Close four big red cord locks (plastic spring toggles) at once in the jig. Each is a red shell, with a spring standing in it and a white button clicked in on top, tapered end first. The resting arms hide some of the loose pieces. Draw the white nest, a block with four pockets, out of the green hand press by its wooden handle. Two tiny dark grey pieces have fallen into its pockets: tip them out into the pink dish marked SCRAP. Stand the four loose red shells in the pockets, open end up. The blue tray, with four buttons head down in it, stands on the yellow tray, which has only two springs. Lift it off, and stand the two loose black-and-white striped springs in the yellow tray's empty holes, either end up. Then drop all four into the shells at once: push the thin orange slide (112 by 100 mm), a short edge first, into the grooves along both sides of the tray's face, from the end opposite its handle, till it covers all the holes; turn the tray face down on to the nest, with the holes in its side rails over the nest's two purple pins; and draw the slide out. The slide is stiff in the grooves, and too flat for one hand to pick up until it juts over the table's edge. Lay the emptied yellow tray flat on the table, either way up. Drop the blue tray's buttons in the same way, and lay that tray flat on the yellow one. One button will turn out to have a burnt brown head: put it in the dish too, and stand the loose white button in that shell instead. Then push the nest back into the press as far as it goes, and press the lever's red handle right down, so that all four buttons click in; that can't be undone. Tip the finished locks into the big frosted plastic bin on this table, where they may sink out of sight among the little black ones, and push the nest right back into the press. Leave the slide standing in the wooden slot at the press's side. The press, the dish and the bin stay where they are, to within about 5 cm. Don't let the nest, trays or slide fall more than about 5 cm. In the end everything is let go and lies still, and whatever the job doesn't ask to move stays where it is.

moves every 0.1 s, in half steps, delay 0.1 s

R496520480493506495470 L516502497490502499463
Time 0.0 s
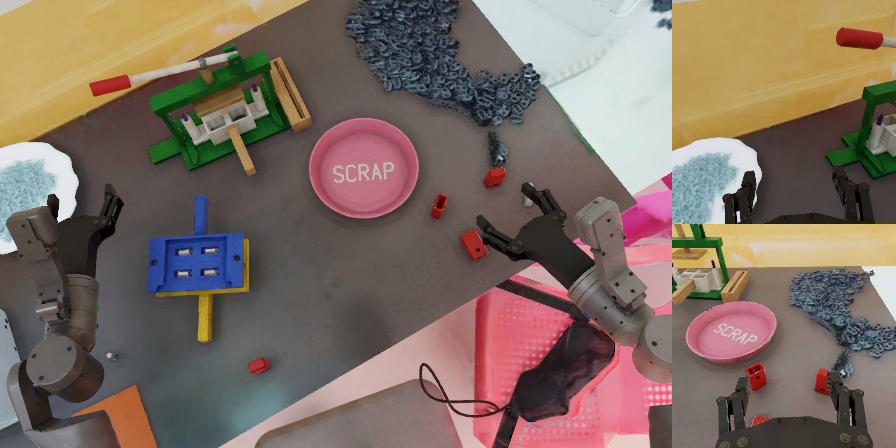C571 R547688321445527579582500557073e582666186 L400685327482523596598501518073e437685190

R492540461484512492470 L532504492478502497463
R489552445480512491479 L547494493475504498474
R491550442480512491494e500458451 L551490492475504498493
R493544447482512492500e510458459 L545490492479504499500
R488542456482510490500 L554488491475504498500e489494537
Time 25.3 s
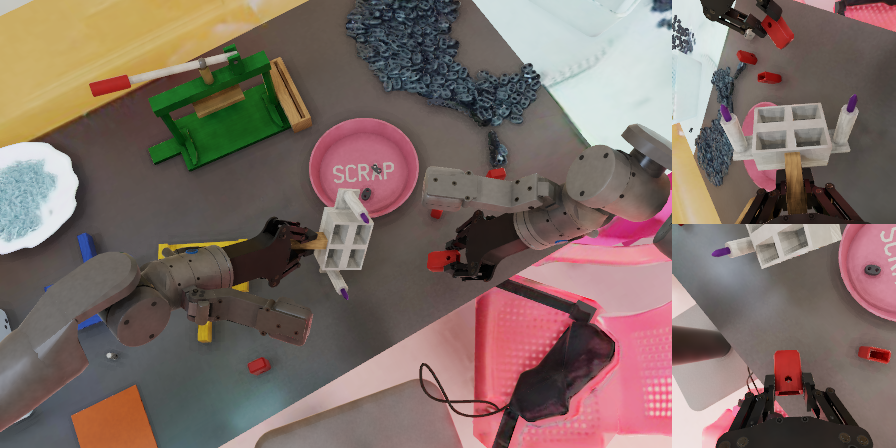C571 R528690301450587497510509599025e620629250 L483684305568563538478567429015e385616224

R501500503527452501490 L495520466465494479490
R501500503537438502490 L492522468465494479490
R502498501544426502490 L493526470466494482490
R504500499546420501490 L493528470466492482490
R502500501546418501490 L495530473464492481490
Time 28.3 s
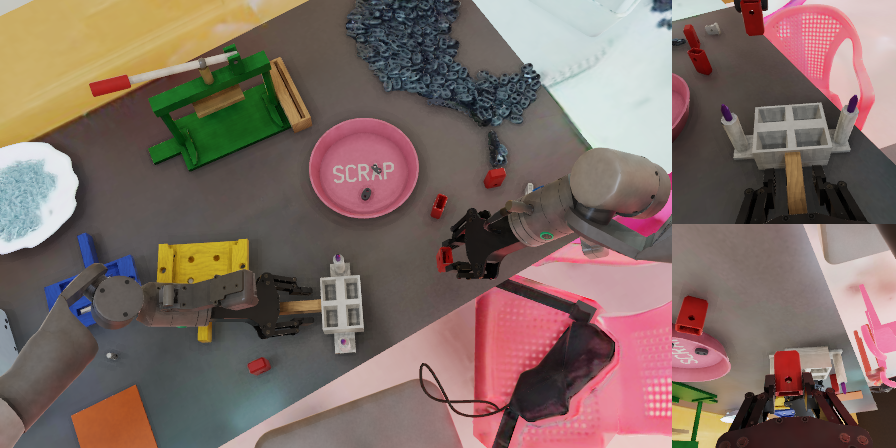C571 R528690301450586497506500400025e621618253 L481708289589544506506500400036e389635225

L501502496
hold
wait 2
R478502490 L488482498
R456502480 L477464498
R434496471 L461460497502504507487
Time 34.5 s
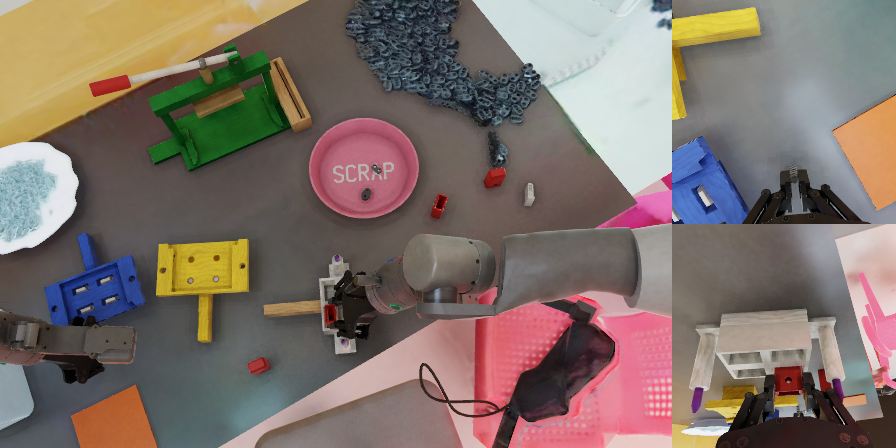C571 R489702285451587496507499400026e598630279 L408711273526597500498500400007e377608203

L503502497500500500493
L503502497500500500493
hold
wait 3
R500500500500500500514 L500480500
L501458503
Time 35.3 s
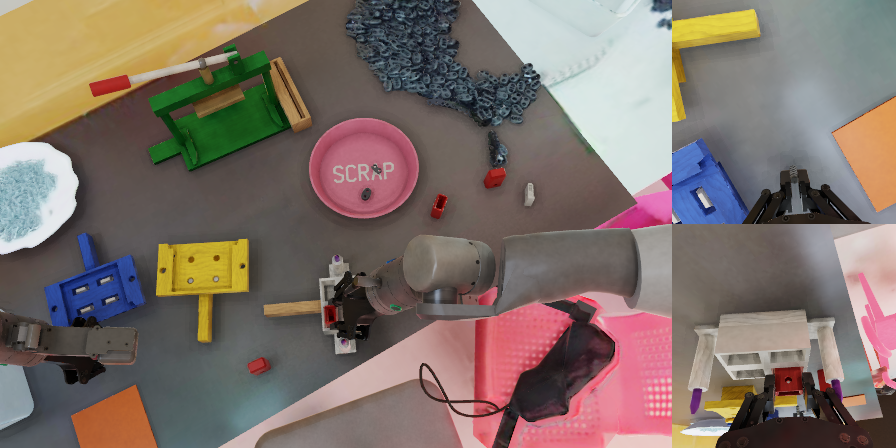C571 R489703285451587496507499400026e598630279 L408711272525597499498500400007e378607205

R500486500 L514450528500504500493
R500470500500500500494 L527454552498508499493
R499462502500500500491 L528460560498508499493
R511474512496502492506 L532468562500508500493
R520486522492504487511e488472517 L536474561502508501493
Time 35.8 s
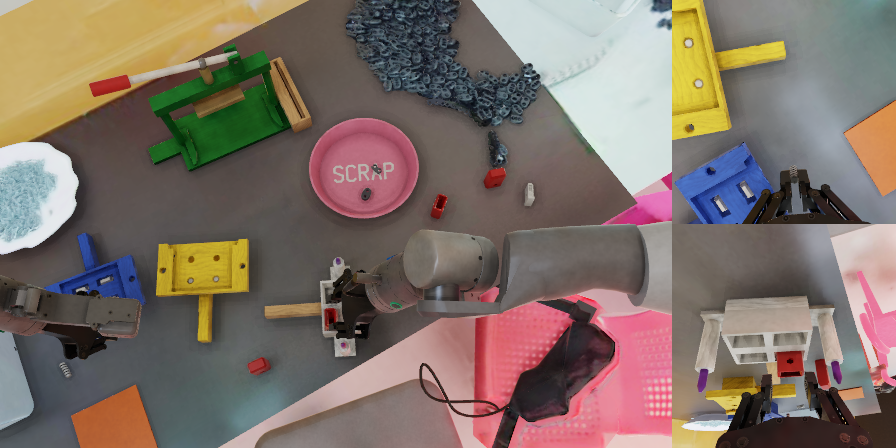C571 R490698285453588494506497400033e598628280 L413700282525597496493498400007e381604213

R521490531493506485509e485468520 L540476561500510500493
R532498543496508482500 L544486557500508500493e534482567
R542502549495510479500 L547492559502508501493e538482566
R546504552495510479500 L542494555501510503493
R546504556496512482500e491460514 L547500552502508501493
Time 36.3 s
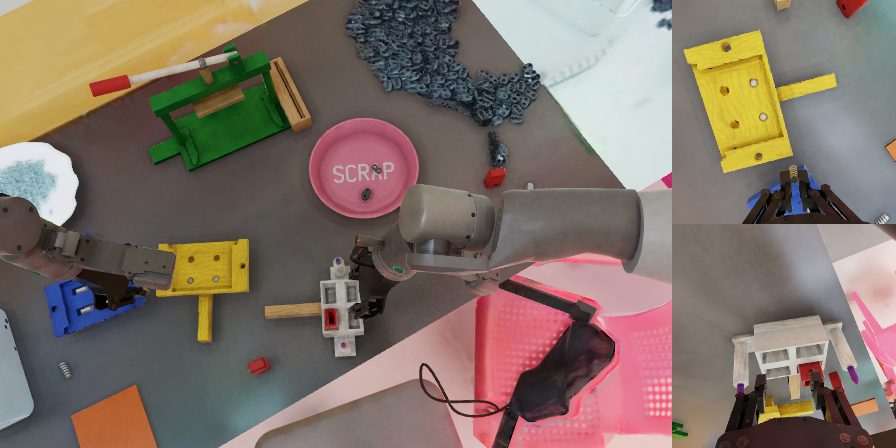C571 R497697292466594491500490400041e596623283 L423697295525597495485499401007e388601226

R547504559498514482500e492456512 L554508551501508498493
R550502562498512480500 L555512549501508498493
R550502558500514483500 L539510533e537496540
R551502560501516484500 L526506517502504501493e525490526
R550502558501516484500e491466507 L510504514
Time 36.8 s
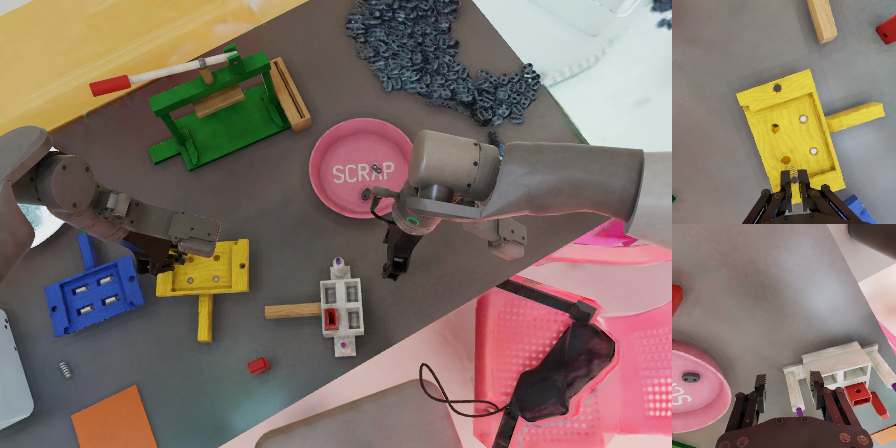C571 R511699307481598492485489402041e594615285 L435699306525597494479500402007e397602238

R549500559501516484500e486462510 L507500511
R547496561505518485500 L503500503
R543496553505516487500
R529498533501510490500e490474505 Le509488505
R524496529503510492500e489470507 Le509486505
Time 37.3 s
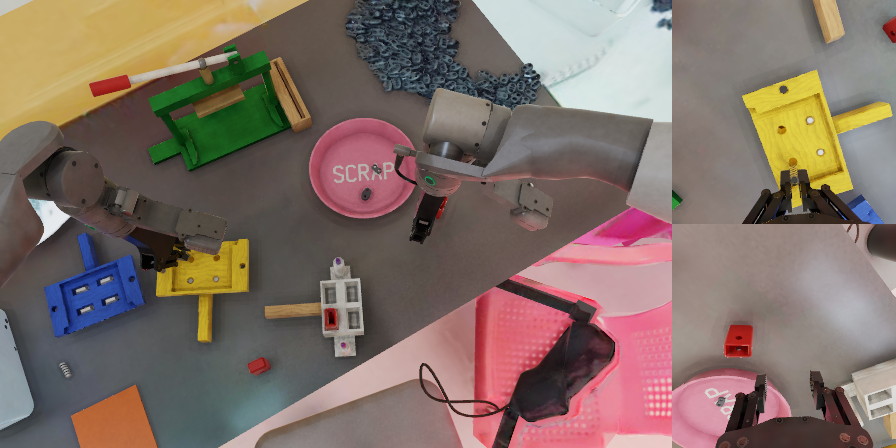C571 R521699319492600495472493404041e592609287 L436699307525597495479500402007e398601240

R524494529505512493500
R522496527505510493500
R516498520502508494500
R513496517502508494500
R514496515503506497500e490474503
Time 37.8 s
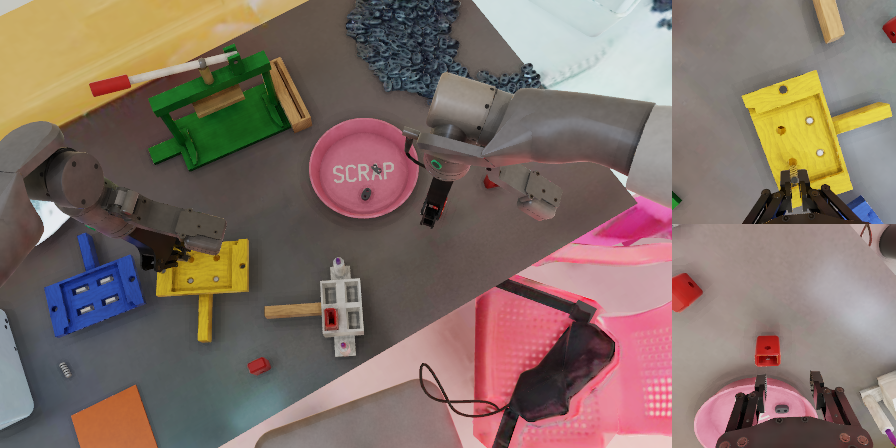C571 R525699324497600498465497406041e590606287 L436699307524597495479500402007e399600240

R512496515503504497500
R510496514501504496500
R509496511501506496500
R509496510501506496500e489472502
R506498506e489472501
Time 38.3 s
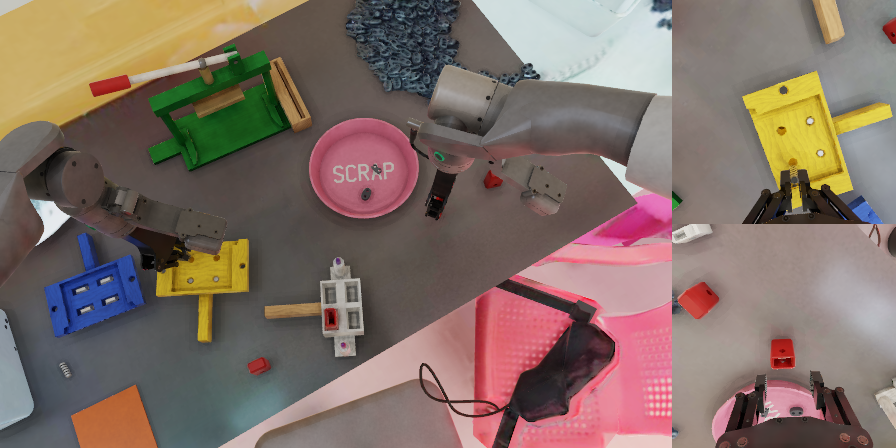C571 R527699326499600499460498408041e589602288 L436699307524597495479500402007e399600240

R507494511
R502496505
hold
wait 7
R503514499 L500514500499500496493
R504528499 L500528500498500493493
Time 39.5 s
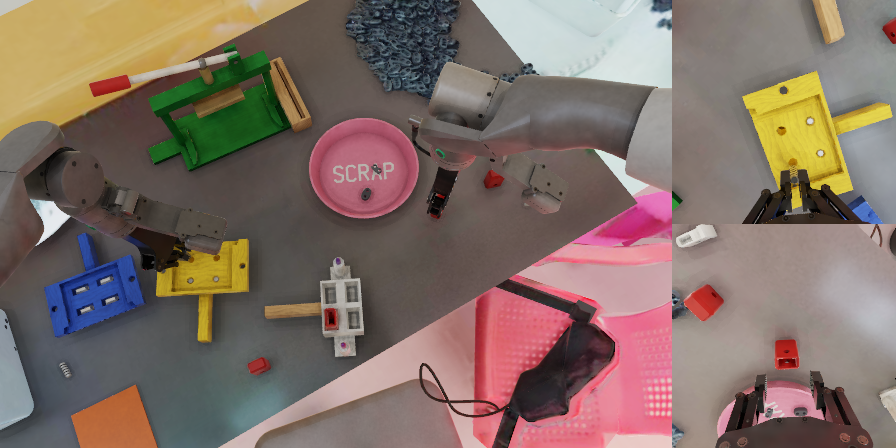C571 R528699327500600500460500408041e587599288 L436699307525597495478500402007e399600240

R505526498 L497526497
R503524497e483482505 L499518497
R503522499e479478505 L498514499
R507518505 L498514499
R503516503 L498514499
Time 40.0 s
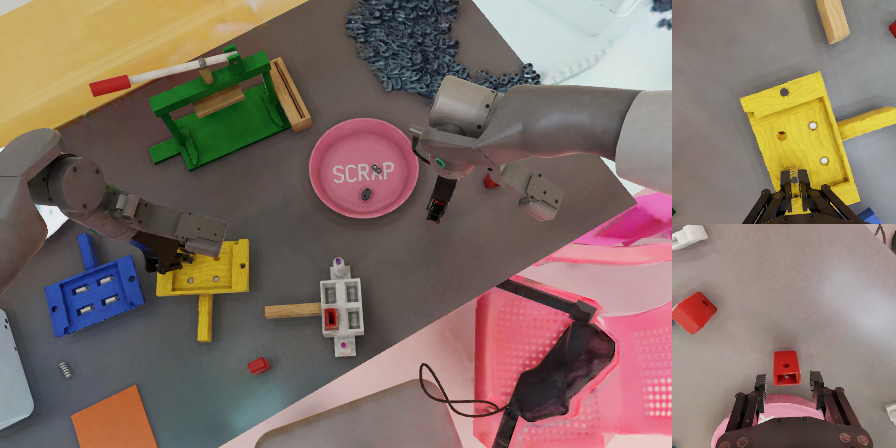C571 R529704327500600500460500408041e585598289 L436703307527596494479500402007e399603241

R501516498 L498514499
R501516496 L499512497
R501518498 L497506497
R501516498e490498505 L496504499
R501510496500500500460e490496503 L496504499
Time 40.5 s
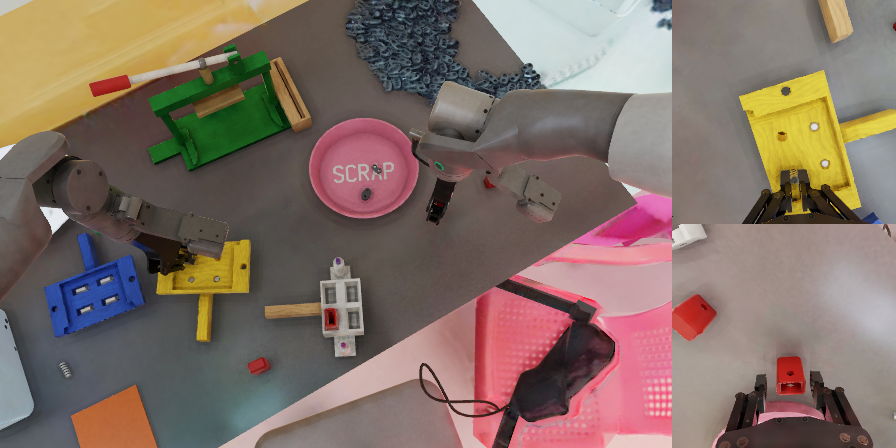C571 R529708327500600500460500408041e584599290 L437705307527596494479500402007e399604241

R502502501501498498460 L496504499
R498500499500498500471 L496502499
R498500499500500500475 L496502499
R500500500500500500475
R500500500500500500475
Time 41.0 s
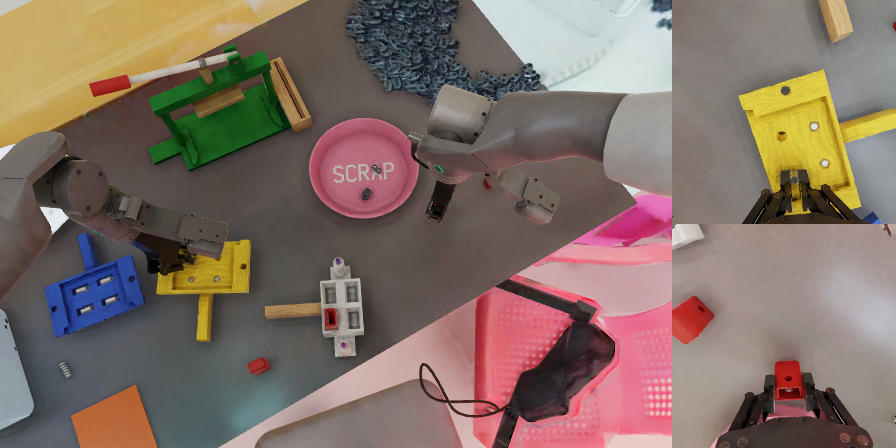C571 R529708327500600500461500408025e583598290 L436705307527596494479500402007e399604241

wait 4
R497478497 L501502498500500500514
R492456493500496500490 L501502498500500500507
R468454476501490503490 L499490497500502500505
R452466460501484503490 L499480497501502503500
R446474449499482504490 L498472499503504503500
R461482465501488503490 L500478500
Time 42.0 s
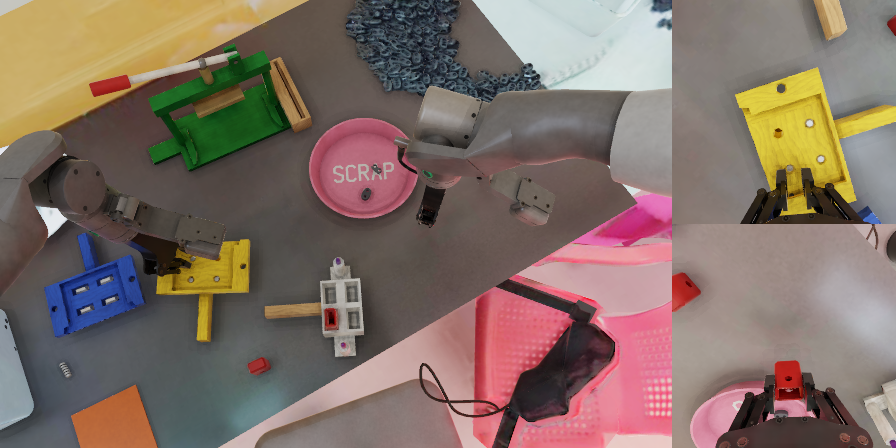C571 R521700320499600500469500405025e582594289 L436703306526596494477500403015e399602240

R464486462501488503490e482478502 L491482490504508506509
R458486450499486502490e473472503 L481482481507514511509
R453482446500484500490 L478480478509516511506
R469488462500488500490 L486484485506512506500
R468490459500488500490 L480486478506512508500
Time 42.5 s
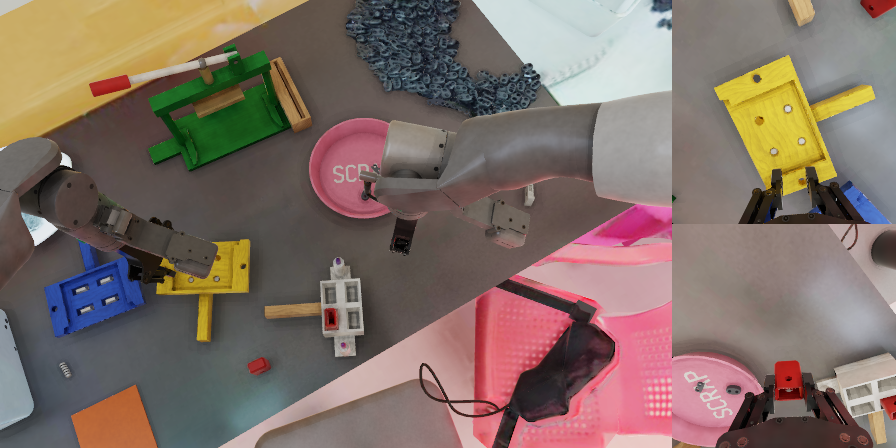C571 R512696310498600500479500402025e577589290 L431699302518598497468503405023e396597235

R461490448500486500490 L471488469509516511500
R454490437500482500490e456472504 L464486462509516511500
R469492455500488500490e462468500 L478490473506512508500e474498466
R475494457501486498490 L474492470506512508500e469506460
R468498446501484498490 L469496462507514509500
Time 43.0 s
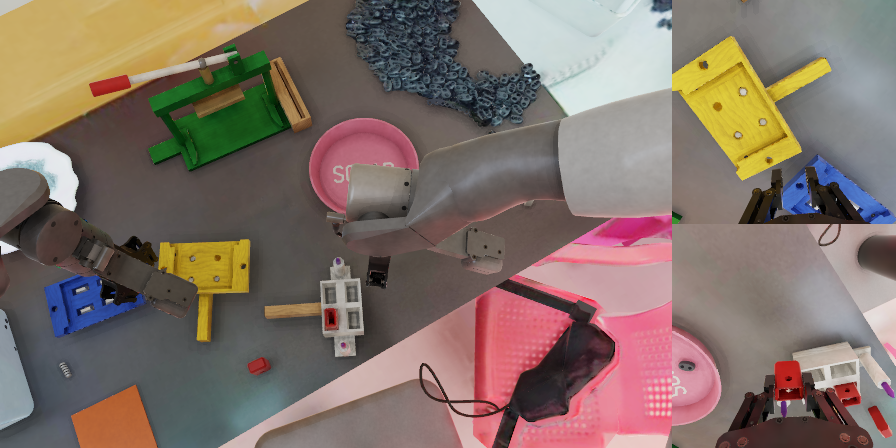C571 R504695299498600500489500401025e570585291 L423697295508600501456504410023e390593227

R460498433500480500490 L459494452509516510500
R472498452500486500490 L473494467506512506500
R481502462499488497490e463480496 L470498464506512508500
R485504465499488497490e460478494 L459500458509516511500e467520436
R485504463501486498490 L454500448509516511500e462530421
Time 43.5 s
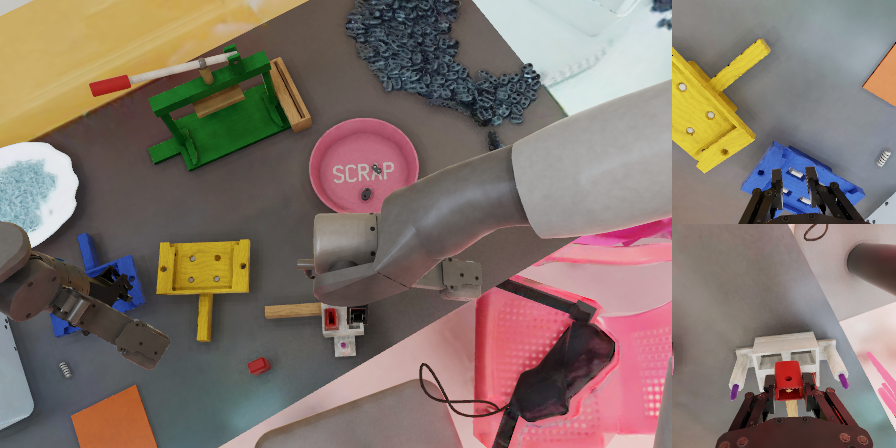C571 R497694288499600500501500400025e562583291 L413697286499600507446505416023e384594216

R493504477501492498490 L460504450507516509500
R498502489 L458508450509518511500
L457508453509518511500e478536416
L463510455509516510500e482546418
Re493488495 L470512464507514509500
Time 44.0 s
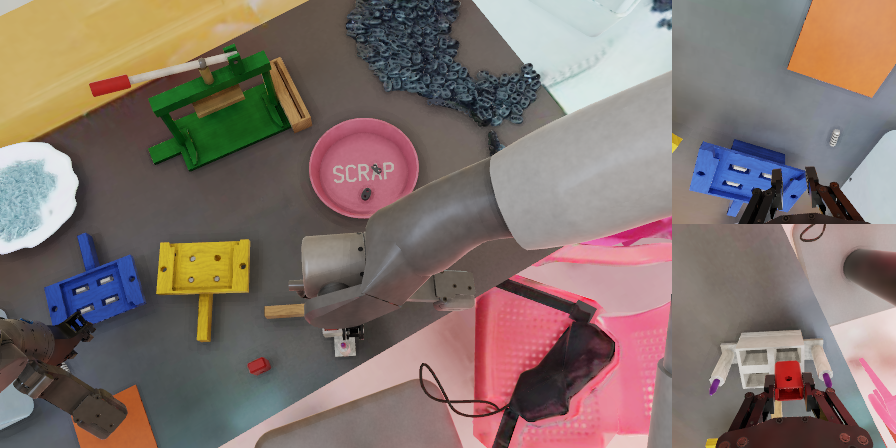C571 R496695284500600500505500400025e558581290 L399699273487598517431504427023e377601196

Re492486493 L479512469506514508500
L481510474506512506500e497532448
L492504487504506501500e498526463
L495506490504504501500
L492506493504508506500
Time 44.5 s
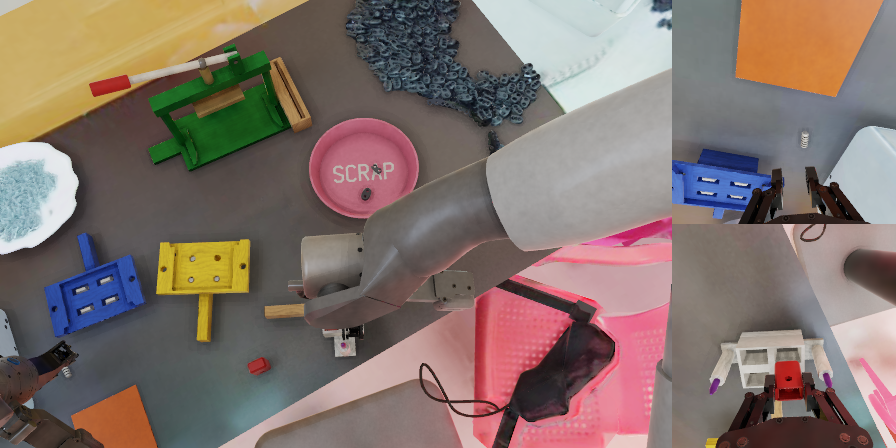C571 R496695284500600501505501400025e557579290 L394701268484596522426502433023e376608184

L496510488502508505500
L497510490503508503500
L496508492503508503500
L494508492503506503500
L498508493503506503500
